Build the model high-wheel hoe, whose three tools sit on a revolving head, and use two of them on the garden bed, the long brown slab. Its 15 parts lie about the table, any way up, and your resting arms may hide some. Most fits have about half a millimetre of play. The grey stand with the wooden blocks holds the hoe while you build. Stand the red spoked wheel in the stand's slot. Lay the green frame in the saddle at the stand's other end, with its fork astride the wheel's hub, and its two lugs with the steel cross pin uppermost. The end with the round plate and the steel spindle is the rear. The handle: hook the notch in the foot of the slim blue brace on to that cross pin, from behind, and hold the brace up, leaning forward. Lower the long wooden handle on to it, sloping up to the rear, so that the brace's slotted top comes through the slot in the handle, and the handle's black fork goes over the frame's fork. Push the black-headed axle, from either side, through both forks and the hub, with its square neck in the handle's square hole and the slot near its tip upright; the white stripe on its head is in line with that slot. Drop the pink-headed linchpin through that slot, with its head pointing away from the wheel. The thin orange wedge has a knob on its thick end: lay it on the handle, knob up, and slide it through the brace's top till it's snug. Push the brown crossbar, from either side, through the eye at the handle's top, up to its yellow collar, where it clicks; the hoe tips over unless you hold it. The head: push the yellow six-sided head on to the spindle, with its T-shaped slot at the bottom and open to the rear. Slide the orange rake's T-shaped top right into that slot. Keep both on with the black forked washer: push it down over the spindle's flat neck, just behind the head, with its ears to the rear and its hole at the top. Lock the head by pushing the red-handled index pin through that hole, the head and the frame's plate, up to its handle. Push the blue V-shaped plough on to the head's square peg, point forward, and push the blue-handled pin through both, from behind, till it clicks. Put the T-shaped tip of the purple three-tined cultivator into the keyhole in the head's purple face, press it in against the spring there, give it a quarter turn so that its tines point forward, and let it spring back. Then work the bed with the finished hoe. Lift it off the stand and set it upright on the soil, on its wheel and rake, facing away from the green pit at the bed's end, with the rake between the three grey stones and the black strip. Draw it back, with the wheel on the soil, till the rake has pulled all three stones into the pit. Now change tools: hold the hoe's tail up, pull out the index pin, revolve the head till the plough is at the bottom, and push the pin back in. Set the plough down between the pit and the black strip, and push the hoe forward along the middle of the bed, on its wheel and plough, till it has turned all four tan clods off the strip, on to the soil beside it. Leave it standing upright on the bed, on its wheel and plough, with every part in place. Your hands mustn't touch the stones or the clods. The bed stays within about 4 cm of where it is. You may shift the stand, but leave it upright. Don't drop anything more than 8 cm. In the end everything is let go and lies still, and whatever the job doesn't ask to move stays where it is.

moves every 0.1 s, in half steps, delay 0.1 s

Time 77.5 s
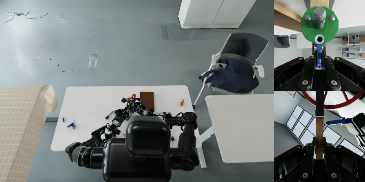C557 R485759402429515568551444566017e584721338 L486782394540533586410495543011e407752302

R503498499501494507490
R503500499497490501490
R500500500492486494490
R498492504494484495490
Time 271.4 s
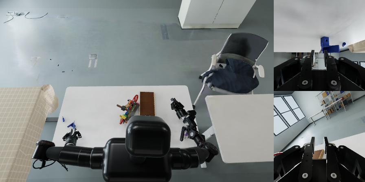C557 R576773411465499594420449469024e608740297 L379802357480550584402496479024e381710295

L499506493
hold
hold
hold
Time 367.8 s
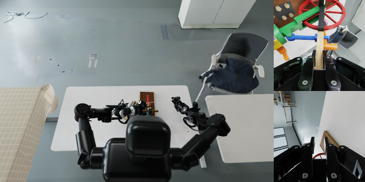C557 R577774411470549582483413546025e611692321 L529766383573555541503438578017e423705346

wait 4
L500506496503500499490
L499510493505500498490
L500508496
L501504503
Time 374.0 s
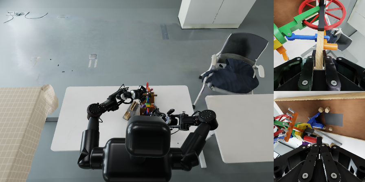C557 R529788383460575553527455585000e602699331 L530766417573553543502435576017e440710348

R484502492494498504500 L499502497
R496500498 L499504497
hold
hold
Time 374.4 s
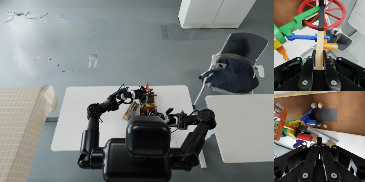C557 R526789381458577549527459587000e601700332 L530766417573553542502435576017e440710348

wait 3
R500500509
R500500513
R499500511
R499500511
R498500513
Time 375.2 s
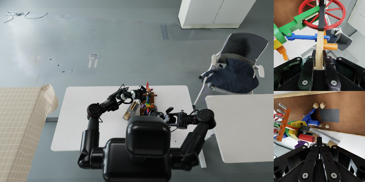C557 R526789383458577549527459587000e600700332 L530766417573553542502435576017e440710348

R500498509
R500498509
R500500513
R499500511
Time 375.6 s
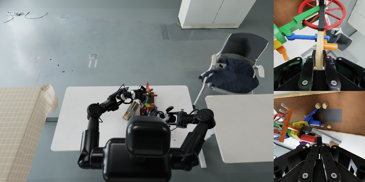C557 R526789385458577548527460587000e600700333 L530766417573553542502435576017e440710348

R501498507
R501496507
R501496507
R501496507
R502496505
R502498505
R502498505
R502498505
R502498505
R502498505
R502498505
R500498504
R500498504
R500498504
R503498504
R503498504
R503498504
R501498503 L500502500
R501498503
R501498503
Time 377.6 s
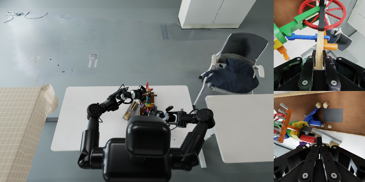C557 R526789386458577548527460587000e599700333 L530767417573553543502435576017e439711348

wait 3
L501500498500500500515
L501500498500500500515
L501500498500500500511
L501494503
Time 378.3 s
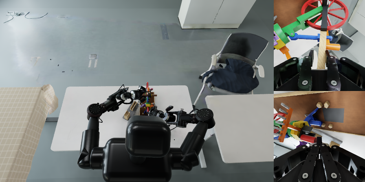C557 R526789386458577549527459587000e599700333 L530768416573554542503436577030e440711348

L500492504
L500492504
L500492504
L500492504
L500492504
L500492504
L500492504
L500494504
L500494504
L501494503
L501494503
L500496504
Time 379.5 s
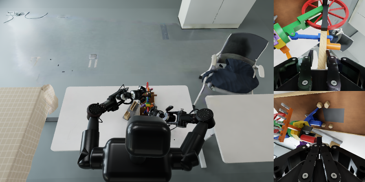C557 R526789386458577549527459587000e599700333 L530768416573554542503436577031e439711348

L500496504
L500496504
L501496503
L501496503
L501496503
L501496503
R502500477 L479482492
R505498453499502502500 L459466480
R545494486498520514500 L424462483494492488500
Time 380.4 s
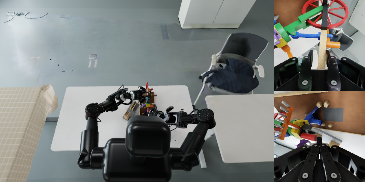C557 R526788384458576550527458587000e601700331 L528766414573554542503436577031e435709348

R580486532498536528500 L405464485489486477500
R600480555500542531500 L386478492483478467500
R599480552500542533500 L382484496478474458500
R601482553500542533500 L376490500476472457500e404540436
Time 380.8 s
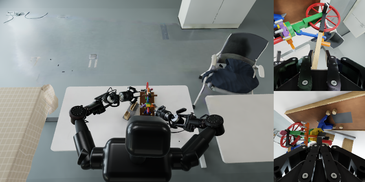C557 R542783391457567560555467577000e610700322 L509758411578543545483446582031e415709342

R601482553499542530500 L376492500478472458500e415538432
R601482553499542530500 L377492496476472457500
R598478554500542533500 L377494496475472459500
R588484547499536529500 L377492496477472460500
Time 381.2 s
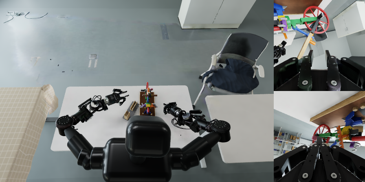C557 R563778403462557573582484555000e616700315 L485755410580526554453471583031e398715329

R576486541502530523500 L378492494477472460500
R555490529500524518500 L380492495477474460500
R541494520498518513500 L380494495478474458500e471514441
R518498509499508506500 L377494496477472460500e474514443
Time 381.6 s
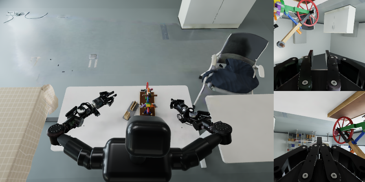C557 R577775411469551580593498537000e617701312 L461751410575511566434504575031e390716317

R506502501 L376496495475472459500
R499504497 L378494494477472460500
R499504497 L378494494477474460500
R499504497 L379494493477474460500
